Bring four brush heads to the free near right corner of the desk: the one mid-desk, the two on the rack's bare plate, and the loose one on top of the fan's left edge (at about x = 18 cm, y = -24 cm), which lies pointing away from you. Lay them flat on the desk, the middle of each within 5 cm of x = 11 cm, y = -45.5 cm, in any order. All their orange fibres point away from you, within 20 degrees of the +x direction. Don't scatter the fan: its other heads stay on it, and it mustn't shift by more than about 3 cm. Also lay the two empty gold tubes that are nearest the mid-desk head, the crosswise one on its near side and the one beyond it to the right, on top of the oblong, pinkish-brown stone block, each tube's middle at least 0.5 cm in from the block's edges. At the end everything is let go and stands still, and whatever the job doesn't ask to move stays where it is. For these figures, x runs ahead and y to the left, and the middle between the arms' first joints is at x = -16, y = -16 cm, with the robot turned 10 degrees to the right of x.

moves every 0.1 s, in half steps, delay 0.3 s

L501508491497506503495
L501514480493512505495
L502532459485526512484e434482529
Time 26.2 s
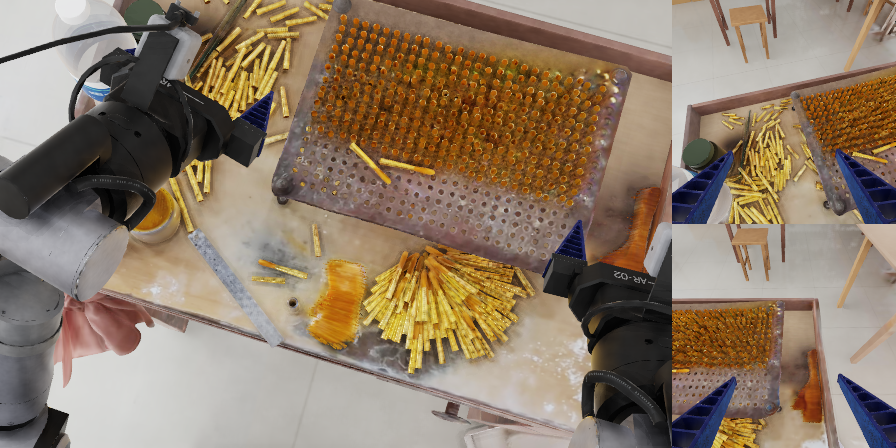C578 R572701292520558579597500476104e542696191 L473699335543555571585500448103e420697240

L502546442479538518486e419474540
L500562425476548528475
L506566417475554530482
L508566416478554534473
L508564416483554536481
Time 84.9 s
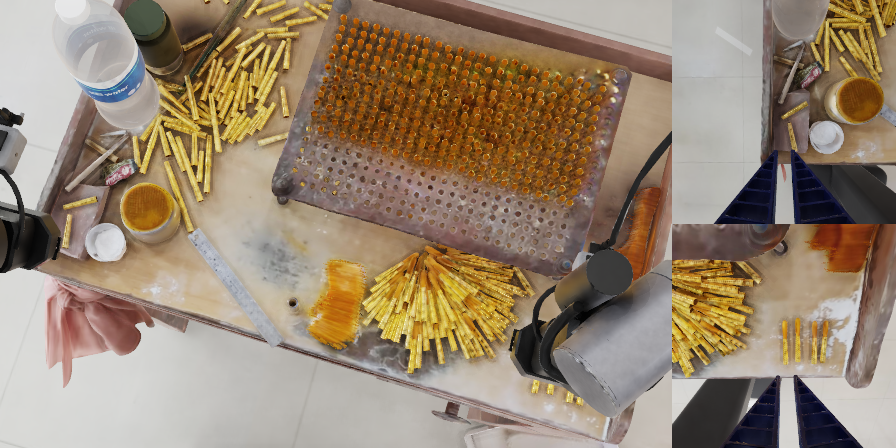C578 R559735260501600501597499474016e592651210 L418728301510593537597500474015e362642241

hold
hold
hold
hold
hold
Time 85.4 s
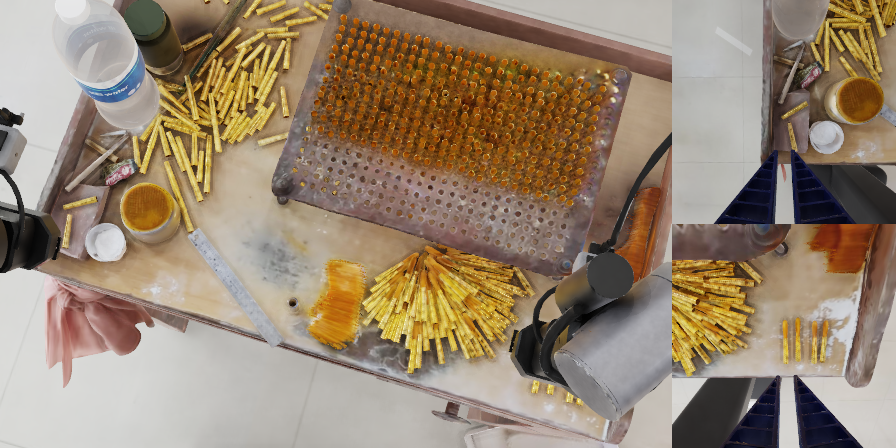C578 R559734260501600501597500474016e592650210 L418728301510593537597500474015e362642241

hold
hold
hold
hold
hold
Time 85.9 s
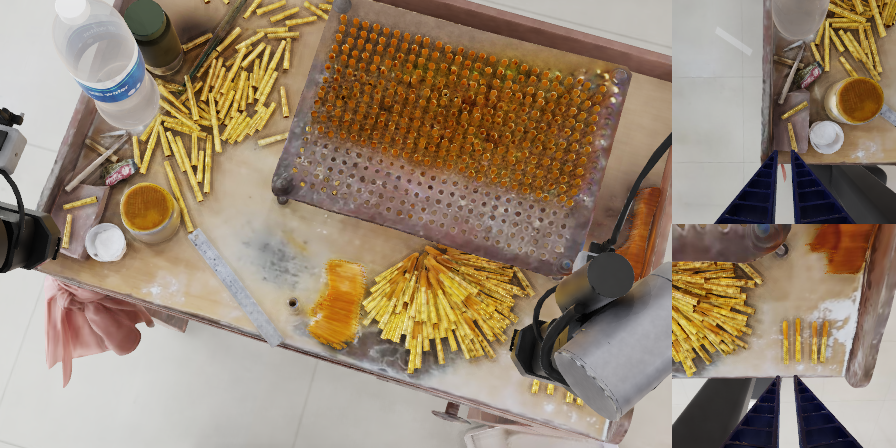C578 R559734260501600501597500474016e592650210 L418728301510593537597500474015e362642241

hold
hold
hold
hold
hold
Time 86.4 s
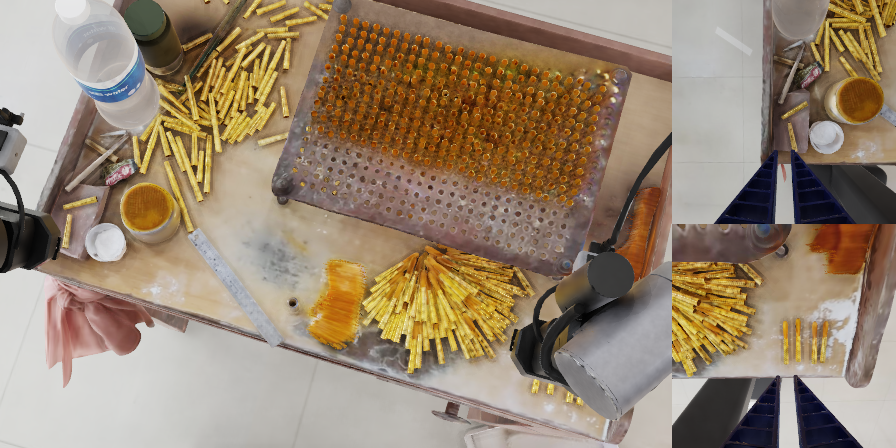C578 R559734260501600501597500474016e592650210 L418728301510593537597500474015e362642241

done
